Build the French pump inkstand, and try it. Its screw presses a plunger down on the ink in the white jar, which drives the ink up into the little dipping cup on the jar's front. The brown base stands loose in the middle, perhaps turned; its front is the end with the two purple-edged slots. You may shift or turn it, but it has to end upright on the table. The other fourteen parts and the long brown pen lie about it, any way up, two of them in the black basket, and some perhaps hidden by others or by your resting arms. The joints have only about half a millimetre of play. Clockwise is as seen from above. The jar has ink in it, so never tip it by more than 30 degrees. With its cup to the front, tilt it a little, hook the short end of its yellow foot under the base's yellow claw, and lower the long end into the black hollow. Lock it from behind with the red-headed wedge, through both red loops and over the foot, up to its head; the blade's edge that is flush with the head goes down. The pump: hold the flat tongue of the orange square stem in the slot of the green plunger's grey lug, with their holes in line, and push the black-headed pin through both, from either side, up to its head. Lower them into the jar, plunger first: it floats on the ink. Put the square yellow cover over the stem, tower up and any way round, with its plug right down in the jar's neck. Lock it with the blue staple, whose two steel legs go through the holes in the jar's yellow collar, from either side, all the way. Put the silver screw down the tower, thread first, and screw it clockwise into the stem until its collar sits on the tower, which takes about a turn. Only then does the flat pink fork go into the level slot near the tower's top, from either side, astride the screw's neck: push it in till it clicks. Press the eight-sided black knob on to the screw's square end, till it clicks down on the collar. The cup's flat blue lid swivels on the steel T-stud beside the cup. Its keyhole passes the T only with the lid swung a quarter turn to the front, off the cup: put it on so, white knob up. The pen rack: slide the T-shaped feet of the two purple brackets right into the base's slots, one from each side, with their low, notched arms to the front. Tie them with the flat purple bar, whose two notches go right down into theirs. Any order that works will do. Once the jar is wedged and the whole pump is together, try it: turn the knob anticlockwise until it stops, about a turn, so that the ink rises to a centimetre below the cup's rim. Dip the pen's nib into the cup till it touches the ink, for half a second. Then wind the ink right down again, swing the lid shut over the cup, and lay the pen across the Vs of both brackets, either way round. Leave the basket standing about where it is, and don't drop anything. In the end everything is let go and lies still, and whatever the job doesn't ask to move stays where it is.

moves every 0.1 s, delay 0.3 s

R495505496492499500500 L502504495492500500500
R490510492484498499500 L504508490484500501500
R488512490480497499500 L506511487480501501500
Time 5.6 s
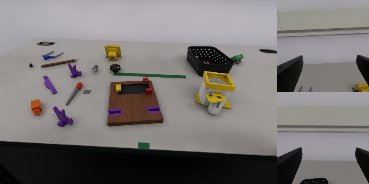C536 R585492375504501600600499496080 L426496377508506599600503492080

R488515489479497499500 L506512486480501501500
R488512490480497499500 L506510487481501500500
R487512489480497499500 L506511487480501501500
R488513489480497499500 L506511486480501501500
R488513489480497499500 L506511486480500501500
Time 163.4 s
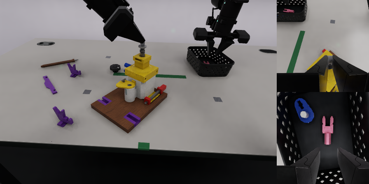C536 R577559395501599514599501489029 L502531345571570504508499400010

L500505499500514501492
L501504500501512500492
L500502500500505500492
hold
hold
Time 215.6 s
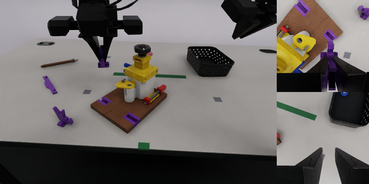C536 R567529352487590542595500531021 L477540337498600501400498491008

L523513476500521501493
L523516477501520500493
L522520479501519500493
L521522480501518501493
L520524481500516501493
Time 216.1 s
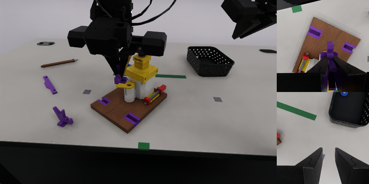C536 R567529352487590542595500531021 L489544325498600502404498527008

L519525483500515500493
L511516490500509500493
L508515493500507500493
L508517493500507500493
L508518492500508500493
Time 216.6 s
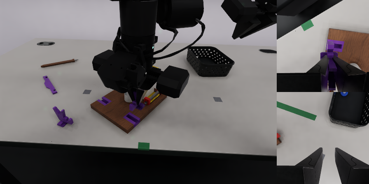C536 R567529352487590542595500531021 L499555317499600502415498553008

L505512494500506500493
L502510497
L500511499
L500510500
L500508500
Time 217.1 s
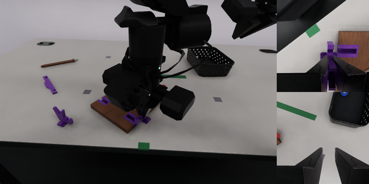C536 R567529352487590542595500531021 L502562314499600502421498561008

L500507500500501500493
L500506500
L499506500
L499506499
L500505500
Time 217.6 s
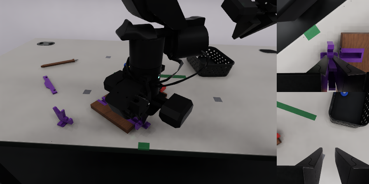C536 R567529352487590542595500531021 L503567313499600502421498562008

L500503500
hold
hold
hold
L498500499501501500493
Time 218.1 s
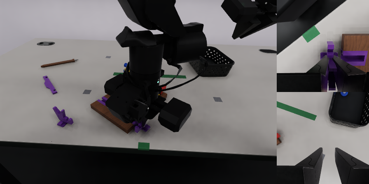C536 R567529352487590542595500531021 L503569313499600502422498562008

L497500498
L497500499
L497499502
L496500503
L495500504
L494500504
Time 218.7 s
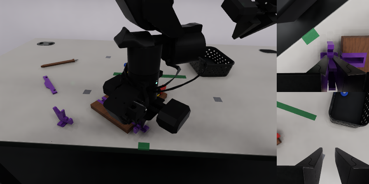C536 R567529352487590542595500531021 L502569313499600503422498563008

L493500505
L491500507
L491501508
L493500506501500500493
L495500504
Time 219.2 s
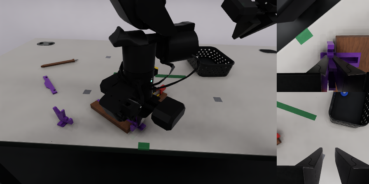C536 R567529352487590542595500531021 L500569314500600502422498563008

L495500504
L494500504
L495500504
L497500502
L497500502
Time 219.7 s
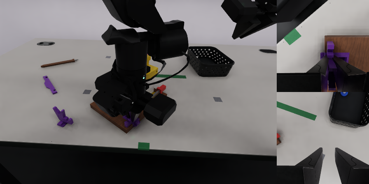C536 R567529352487590542595500531021 L496569318499600503422497563008

L496500503
L496500502
hold
hold
hold
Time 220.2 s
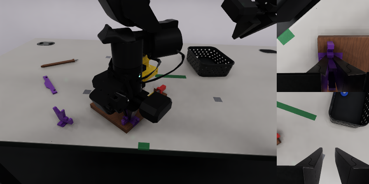C536 R567529352487590542595500531021 L494569319499600503422497563008

hold
L500500500500501500514
L500500500500500500509
L500500500500500500507
hold
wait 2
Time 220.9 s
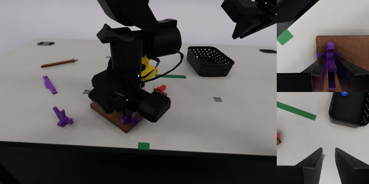C536 R567529352487590542595500531021 L494569319499600503423497563017

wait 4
L500487499
L500473499
L497466499500499500508
L494467499500497500508
L488471499501490500505
L482477499501484501500
R489494497503500504500 L479482499501481501500
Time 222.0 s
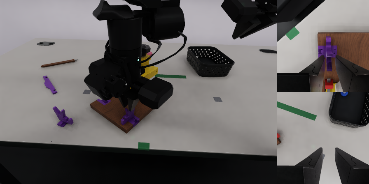C536 R567529352487590542595500531021 L494559319500600503422498563021

R477488493507500507500 L478485499501480501500
R471485492510500509500 L477488498501480501500
R471485491510501510500 L477490498500481501500
R471485491510501510500 L478493498500481501500
R471485491509501509500 L478495499501481501500
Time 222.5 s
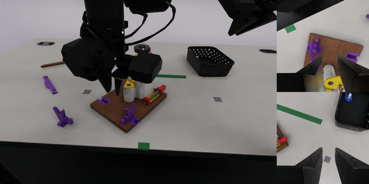C536 R562526351483587546595502531021 L485549319497600505409496542024

R470484492510500509500 L477497499501480502500
R471484491510501510500 L478498499501480501500
R471485491510501510500 L478501498501480501500
R471485491510501510500 L478502498501481501500
R471483492510500510500 L479504498501481501500
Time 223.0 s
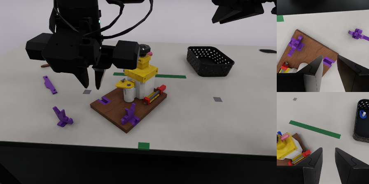C536 R546518346469572562594513532021 L473545318493600506400493506024

R472484492509501509500 L478505499501481501500
R472484492510501509500 L478507499501481501500
R472484491510501509500 L479507499501481501500
R483491494506500506500 L487504499501488501500
R486491496505501505500 L488505500501489501500
